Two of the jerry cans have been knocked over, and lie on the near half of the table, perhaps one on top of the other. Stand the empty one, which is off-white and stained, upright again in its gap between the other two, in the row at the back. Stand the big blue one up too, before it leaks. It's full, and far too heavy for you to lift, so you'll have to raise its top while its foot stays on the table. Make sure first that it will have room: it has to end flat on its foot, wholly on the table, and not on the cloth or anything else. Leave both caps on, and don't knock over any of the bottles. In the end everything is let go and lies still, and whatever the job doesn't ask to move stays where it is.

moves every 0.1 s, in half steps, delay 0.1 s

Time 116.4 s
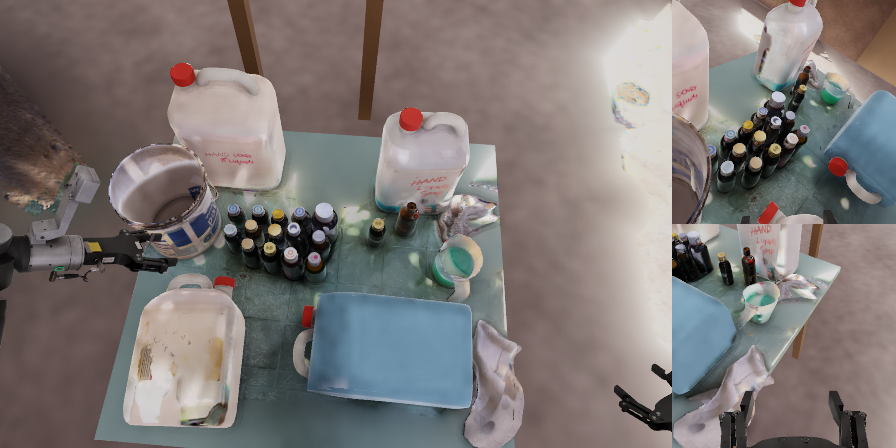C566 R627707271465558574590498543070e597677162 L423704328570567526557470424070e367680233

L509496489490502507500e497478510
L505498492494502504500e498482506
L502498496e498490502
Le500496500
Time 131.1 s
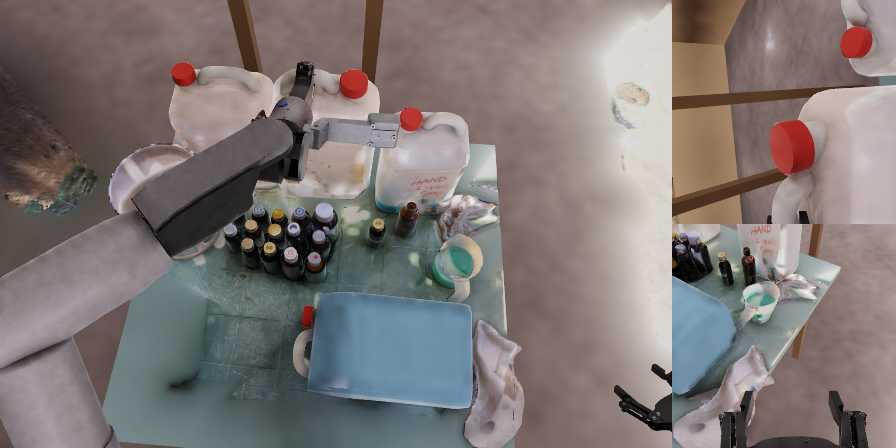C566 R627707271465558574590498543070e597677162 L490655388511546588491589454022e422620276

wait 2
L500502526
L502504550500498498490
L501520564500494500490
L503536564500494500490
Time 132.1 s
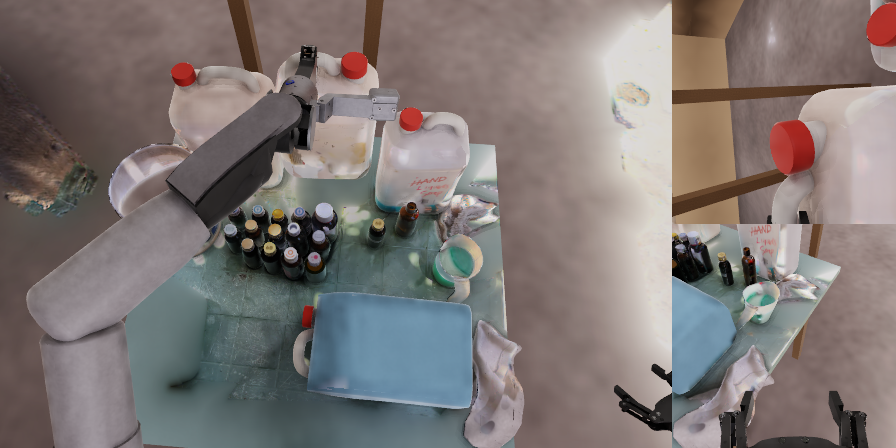C566 R627707271465558574590498543070e597677162 L490667406509546589494589455022e432631284

L501572518
L501572512
L503572510
L502570506
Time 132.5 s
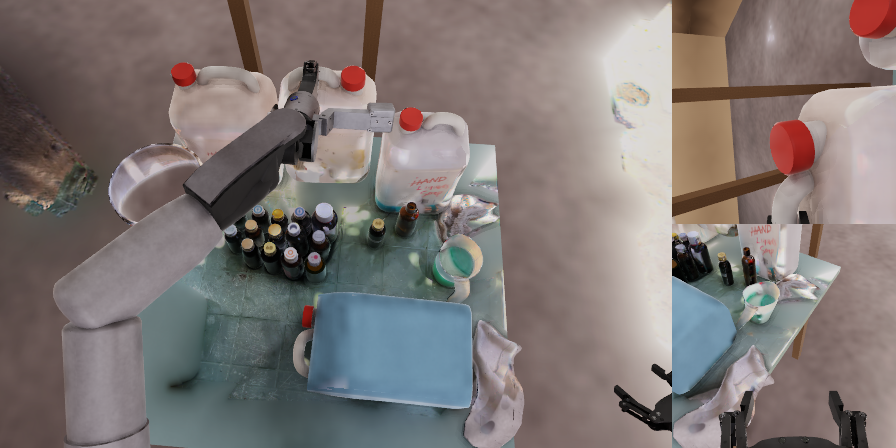C566 R627707271465558574590498543070e597677162 L490680409509546589495589455022e434638287

L502564504
L502558502
L500548502
L502538500
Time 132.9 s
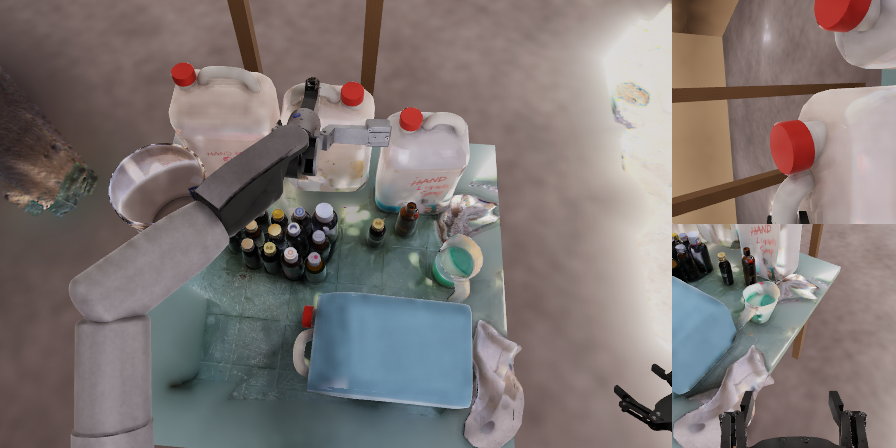C566 R627707271465558574590498543070e597677162 L490690409509546588495589454022e434643289

L502530500
L502524500
L502520500
L502516500e498520504
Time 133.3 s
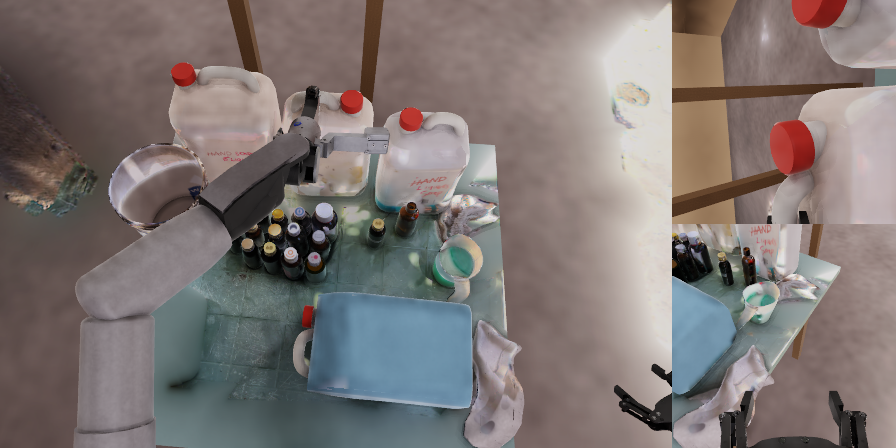C566 R627707271465558574590498543070e597677162 L490695409509546588495589454022e434646290

L502514500e498520504
L500516500
L498516500
L498512502
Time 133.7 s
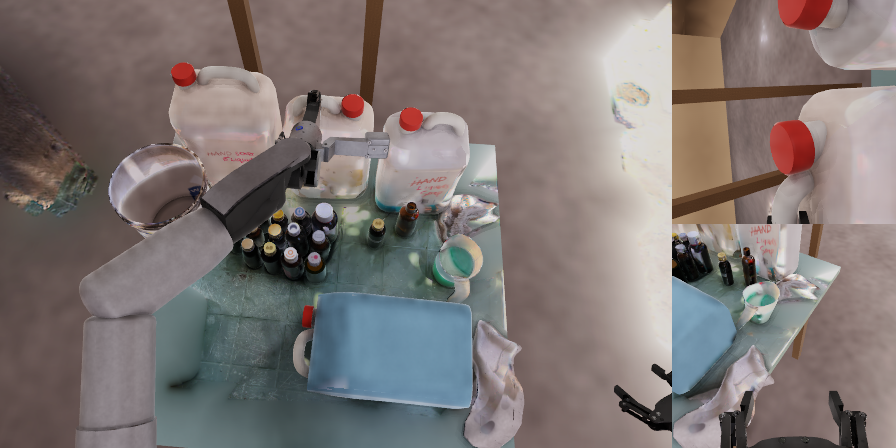C566 R627707271465558574590498543070e597677162 L491698409509546588494589454022e434649290

L500506500
hold
hold
hold
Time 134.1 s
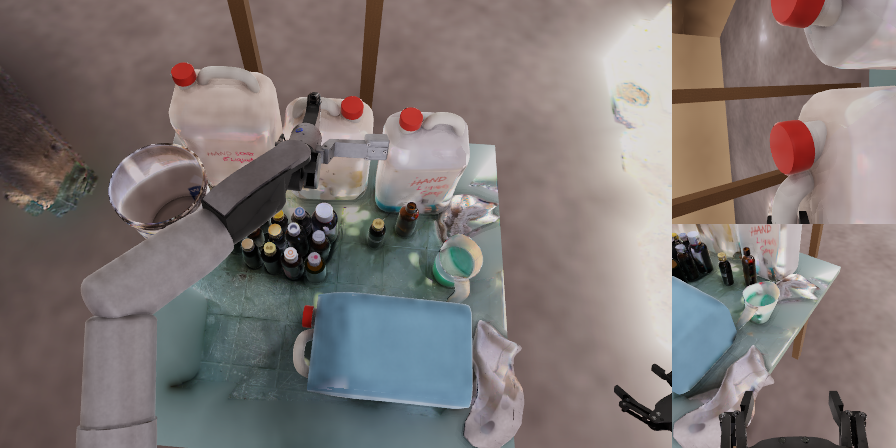C566 R627707271465558574590498543070e597677162 L491698409509546588494589455022e434649290

hold
L500504500
L500510500
L500512500
L500512500
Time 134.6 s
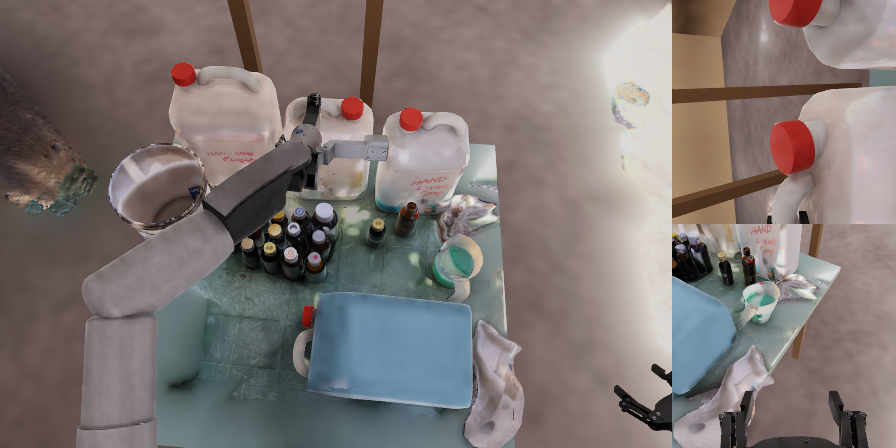C566 R627707271465558574590498543070e597677162 L491700409509546588494589455022e434650290

L500512502
L500512500
L502514500
L502520498
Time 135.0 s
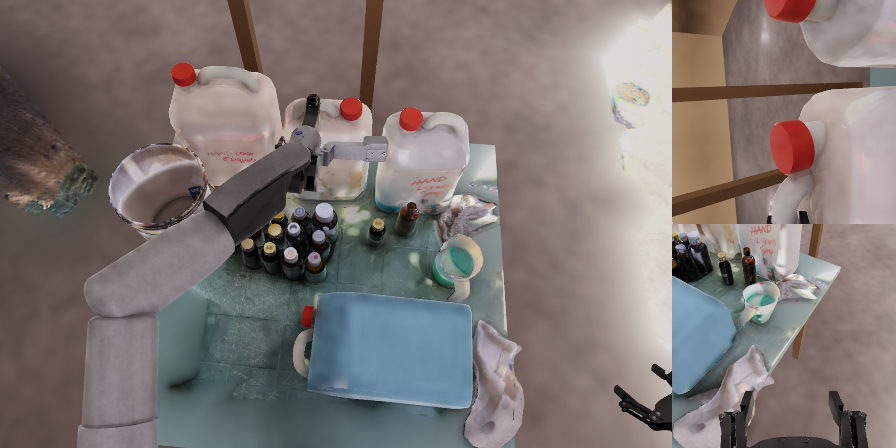C566 R627707271465558574590498543070e597677162 L490701410509544589495590456022e434651291

L502522496
L500500500500500500490
L500500500
hold
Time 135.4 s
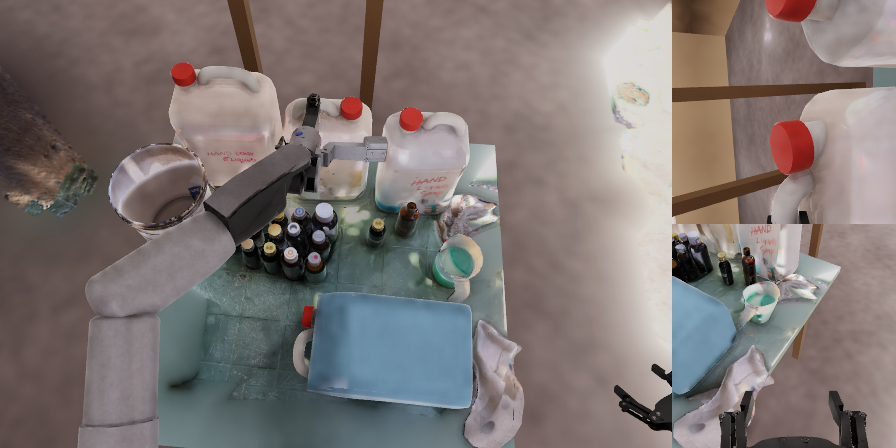C566 R627707271465558574590498543070e597677162 L490701410509544590495590457023e434651291

hold
L500504498500500500514
L500504498500500500509
L502504498500500500506
L500504498
hold
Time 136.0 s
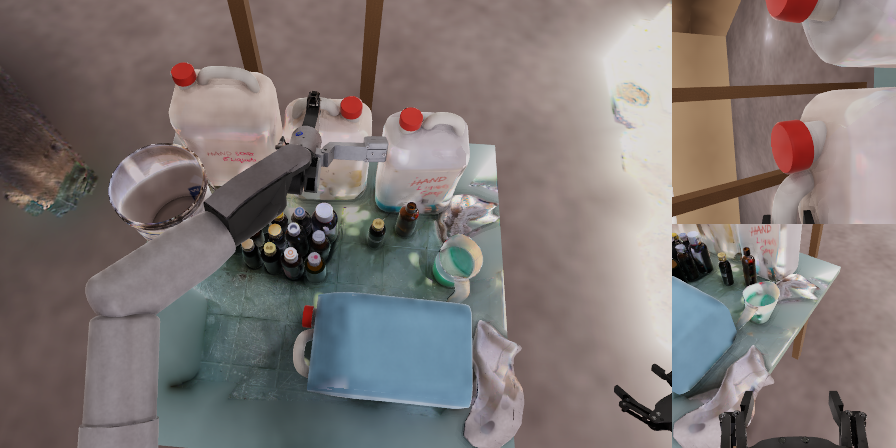C566 R627707271465558574590498543070e597677162 L490701410509543590495590457031e433651291

hold
L500500500
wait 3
L499490480
L495478458
L496472450504514496515
L498474448510526493515
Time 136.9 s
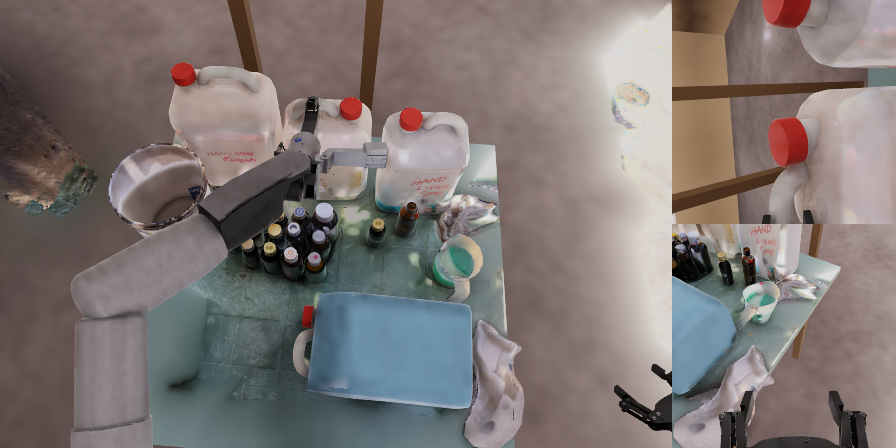C566 R627707271465558574590498543070e597677162 L490697402515541590494591459039e423648288

L490486445512532493535
L490496441512534493527
L483508435510532493516
L483516431508532493500
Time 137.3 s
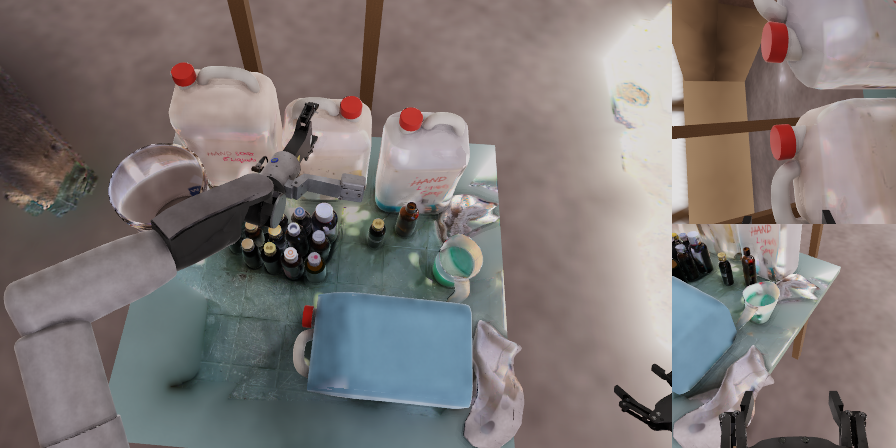C566 R627707271465558574590498543070e597677162 L489696390539533586490594469070e407646283

L486514449504522496500
L482518451504518498500
L487518439506522498500
L479528431504522498500
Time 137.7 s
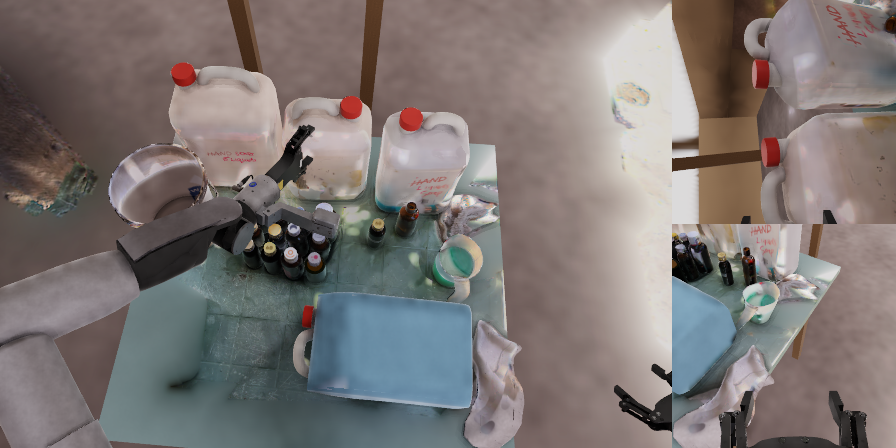C566 R627707271465558574590498543070e597677162 L487699380551529581488596474070e398647279

L487516461502514498500
L487518463500512500500
L488522445502518500500
L479532433502520500500e449528464
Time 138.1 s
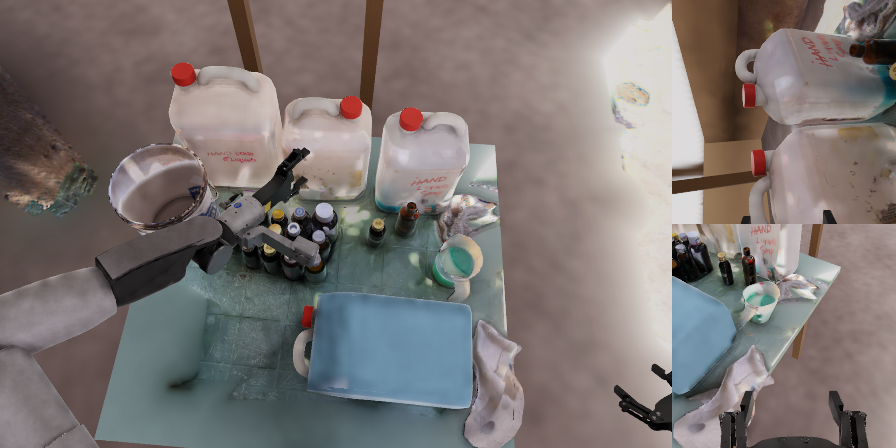C566 R627707271465558574590498543070e597677162 L484704368562527574485596478070e389649273

L485520459502512500500e462528473
L485522459500510498500
L490526443502516498500
L481538433500518500500
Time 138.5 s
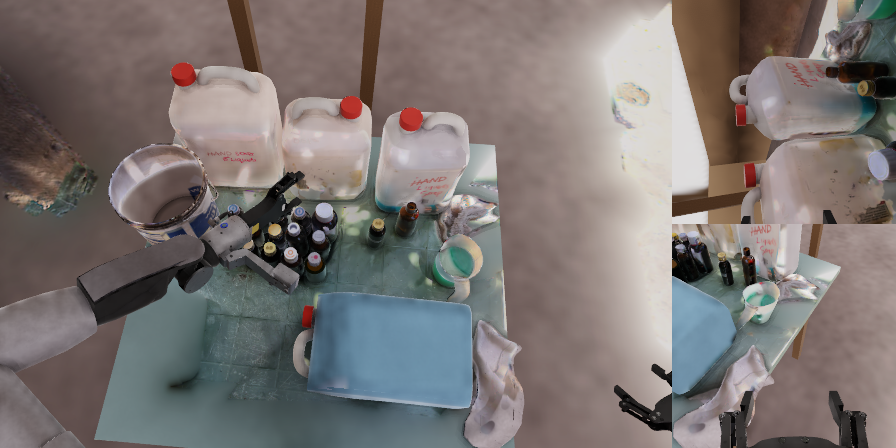C566 R627707271465558574590498543070e597677162 L482707359569525568484597481070e383653268

L487526457498512500500
L487524459500510500500e474528472
L488528445502516500500e467534464
L481540435498516498500
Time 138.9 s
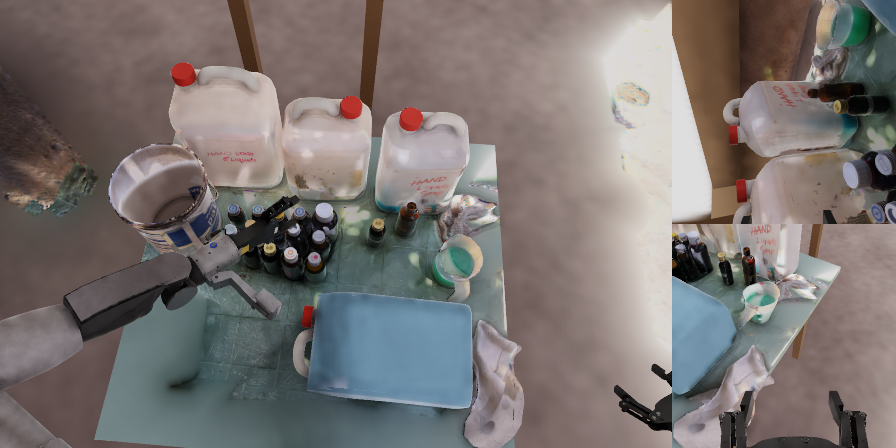C566 R627707271465558574590498543070e597677162 L479714347576525560481597484070e378657262

L487524461500510500500
L487526459500510500500
L488530445502516500500
L483542435500516500500e477528466
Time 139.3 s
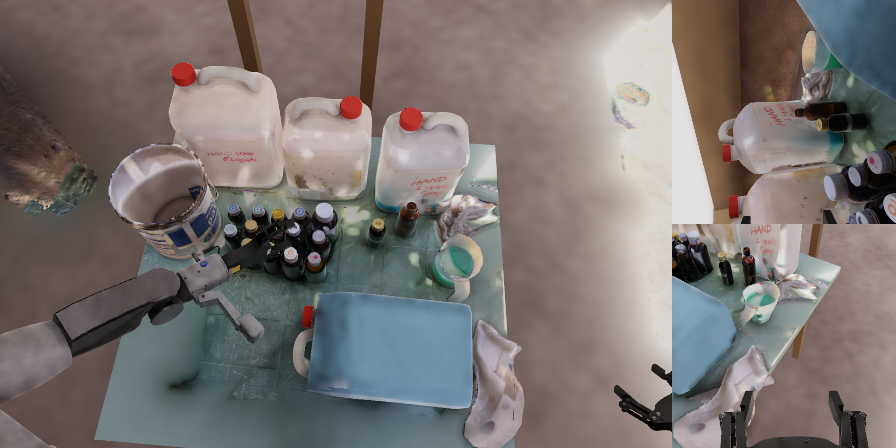C566 R627707271465558574590498543070e597677162 L477718338581524553480597487070e374660257

L487528459500510500500e482526471
L487526459498508498500
L488530445502514498500
L485540435500516500500
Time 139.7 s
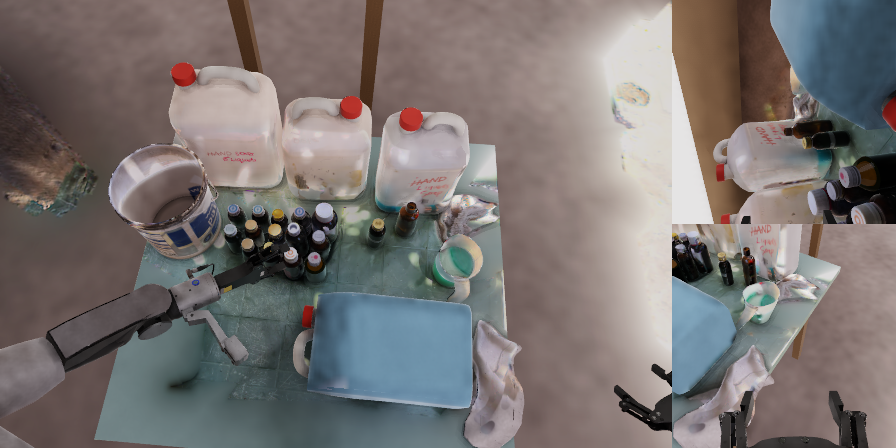C566 R627707271465558574590498543070e597677162 L475723328586522546480597491070e371663253

L489530461498510500500
L489528461500510498500
L490536447502514498500e493520484
L485548437500516500500e493524482
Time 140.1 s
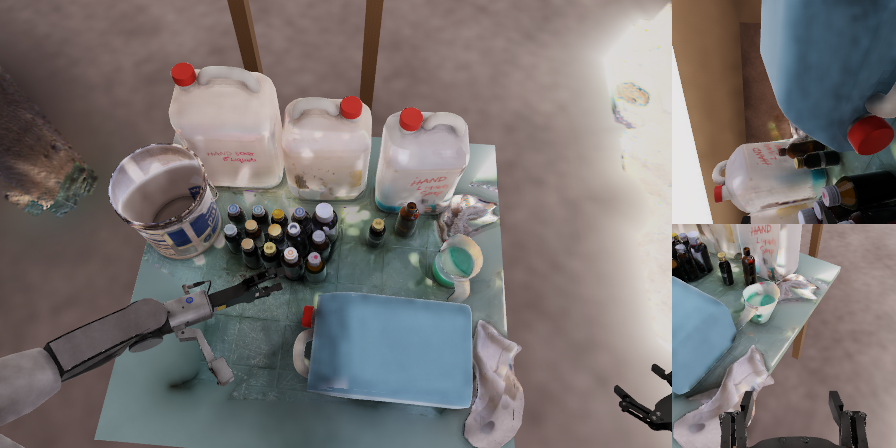C566 R627707271465558574590498543070e597677162 L473730318590521538480598493070e370665250

L489528461500510500500
L491530461500510498480
L492536448502514496480
L491550436500516498488
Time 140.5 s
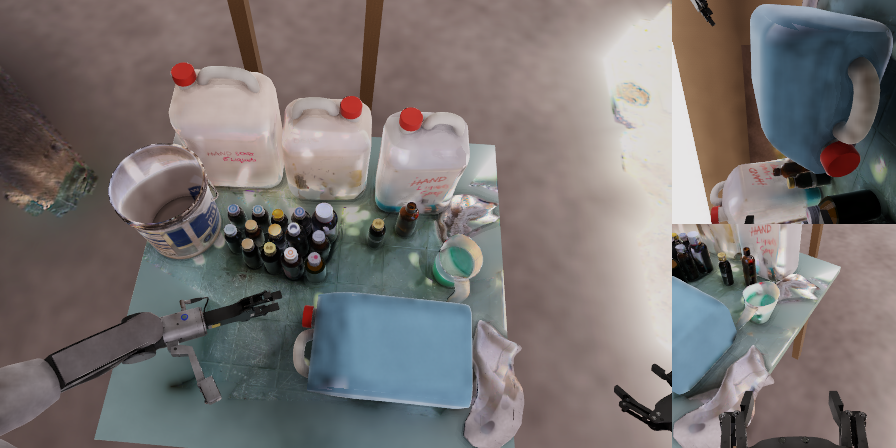C566 R627707271465558574590498543070e597677162 L471736309593519530481598497052e370668249

L495534458500510498500
L499534460500510498500
L502540452502514496500e507526510
L500546448500514496500e509530509
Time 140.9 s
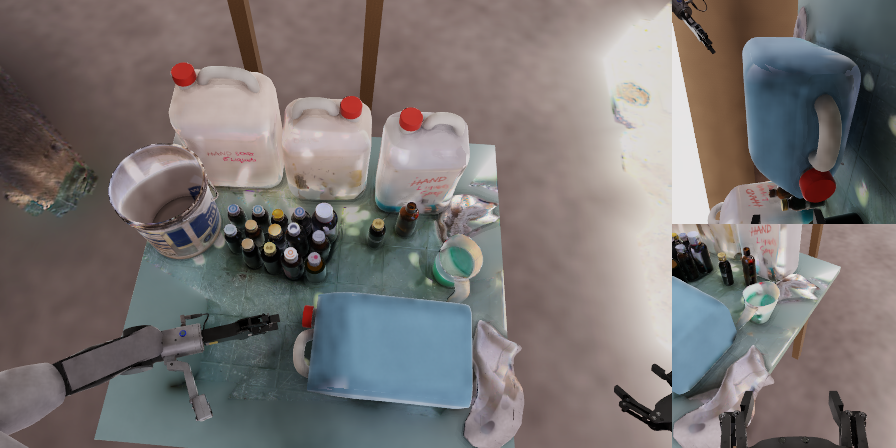C566 R627707271465558574590498543070e597677162 L470743299596516522483599500051e371671251

L499536460500512496500
L508532471500508498500
L513528481500506498500
L513524481500506498500
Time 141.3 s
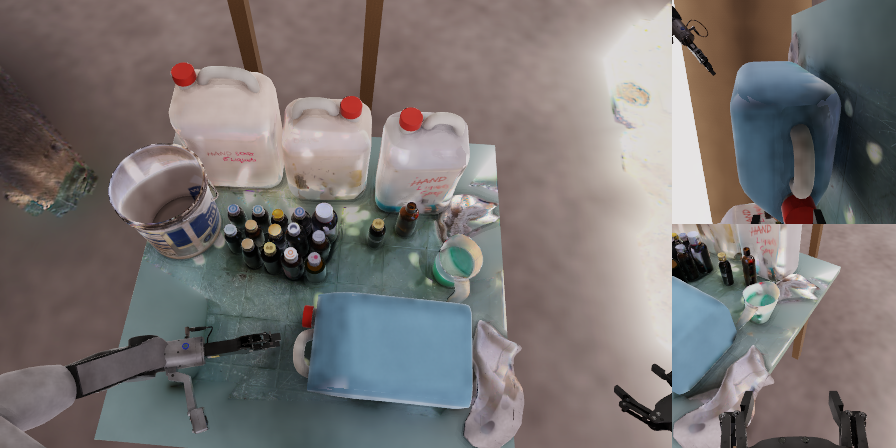C566 R627707271465558574590498543070e597677162 L472749293598513516486599502051e373676253

L509520485500506498500
L507518487
L507516489e504516500
L507514489500504500500e504516498
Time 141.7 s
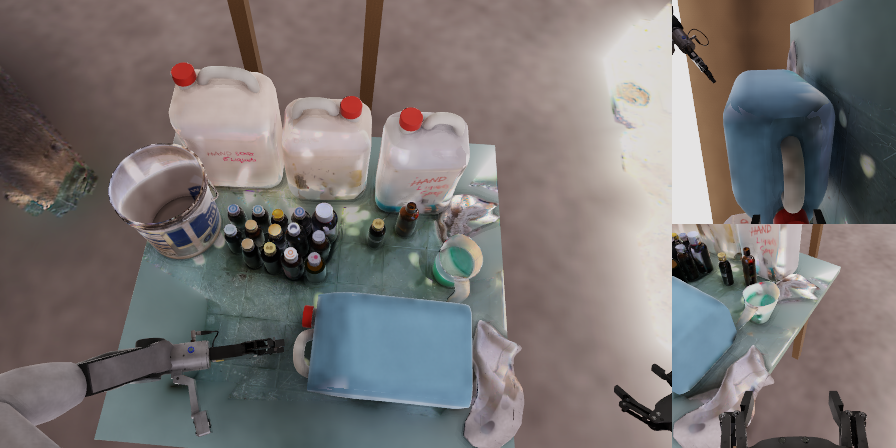C566 R627707271465558574590498543070e597677162 L473752291598512514487599502051e375678255

L505510492
L505510492500502498500
L507508491
L504506494
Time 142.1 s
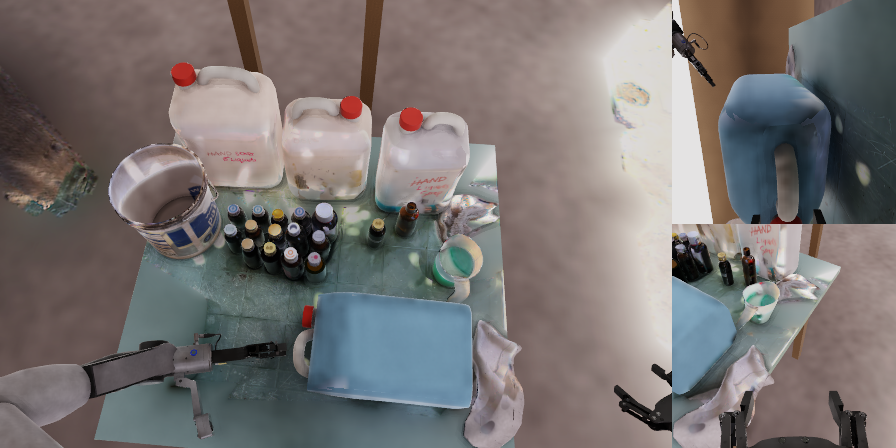C566 R627707271465558574590498543070e597677162 L474754290598511513488599502051e375680255

L502502496
hold
hold
L520502501500502500487
L534504502500502500487
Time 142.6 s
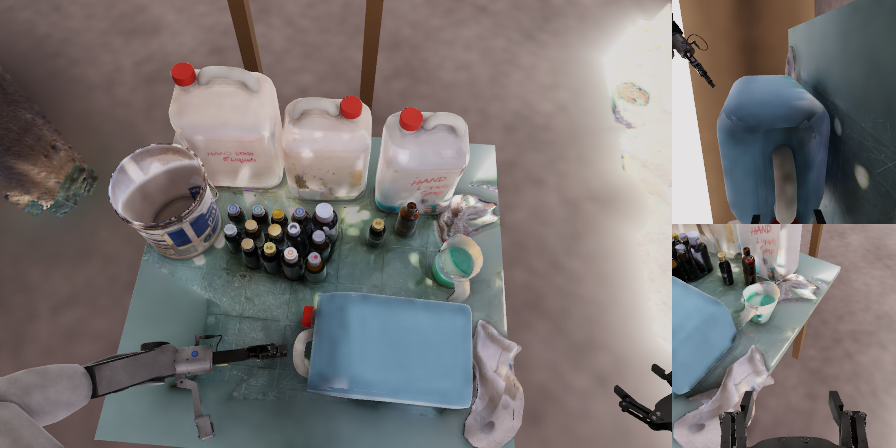C566 R627707271465558574590498543070e597677162 L475754290599512513488599502046e376681256

L538502501500502500492
L530502500
L524502500
L520502501
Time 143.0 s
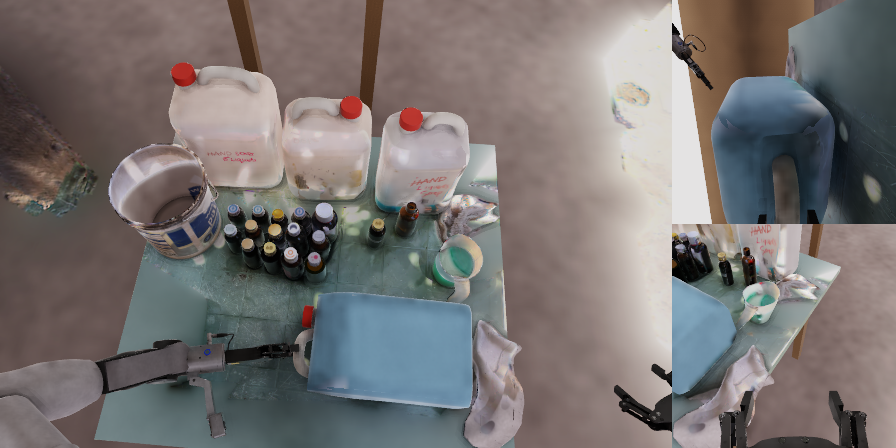C566 R627707271465558574590498543070e597677162 L481755290599512512488599503039e378683258

L516502501
L514502501
L514502501
L514502501
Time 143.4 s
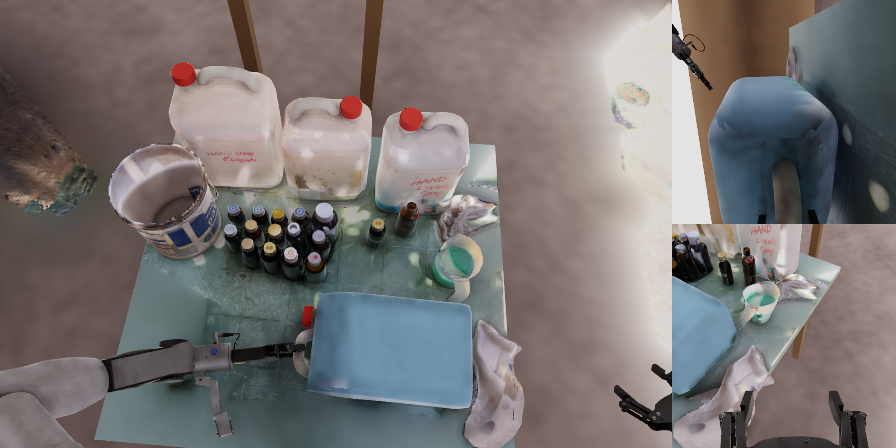C566 R627707271465558574590498543070e597677162 L484755291599512512488599502039e379684260

L514502501
L510502499
L506502500500500500462
L502502500500500500462
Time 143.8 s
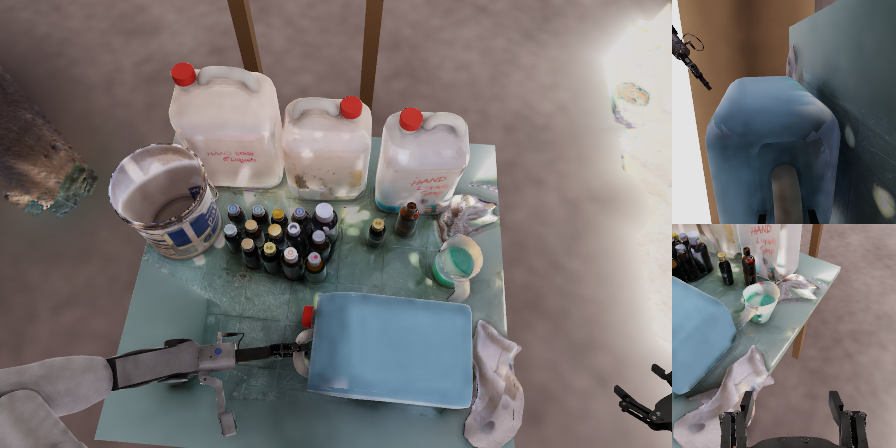C566 R627707271465558574590498543070e597677162 L485755291599512512488599503025e380684260

L502500500500500500475
L502498500500500500477
L502498500500500500477
L502498500500500500477
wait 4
L502494500500500502490
L504490500500500504490
